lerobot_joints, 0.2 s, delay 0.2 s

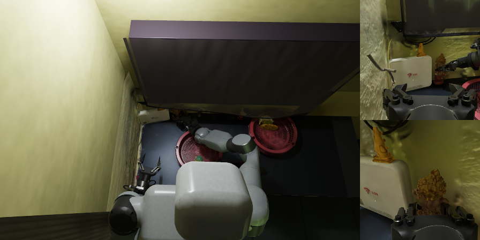R joints -7 77 -89 49 90 23 5, 633 83 86, 67 58 -45, 63 -77 -6, 47. L joints 112 -78 -31 -109 -4 -17 3, 298 208 204, 95 -16 -26, -16 -99 -1, 89. Camera 18 21 1540, 36 2 -93, 3 -100 -1
{"right_j1.pos": -7.4, "right_j2.pos": 77.2, "right_j3.pos": -89.2, "right_j4.pos": 48.6, "right_j5.pos": 90.5, "right_j6.pos": 23.2, "right_j7.pos": 5.5, "right_grip.pos": 53, "left_j1.pos": 111.6, "left_j2.pos": -78.2, "left_j3.pos": -30.9, "left_j4.pos": -108.7, "left_j5.pos": -4.4, "left_j6.pos": -17.1, "left_j7.pos": 3.0, "left_grip.pos": 100}

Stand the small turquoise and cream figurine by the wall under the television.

{"right_j1.pos": -7.3, "right_j2.pos": 77.1, "right_j3.pos": -89.1, "right_j4.pos": 48.7, "right_j5.pos": 90.4, "right_j6.pos": 23.3, "right_j7.pos": 5.5, "right_grip.pos": 77, "left_j1.pos": 111.6, "left_j2.pos": -78.2, "left_j3.pos": -30.9, "left_j4.pos": -108.7, "left_j5.pos": -4.4, "left_j6.pos": -17.1, "left_j7.pos": 3.0, "left_grip.pos": 100}
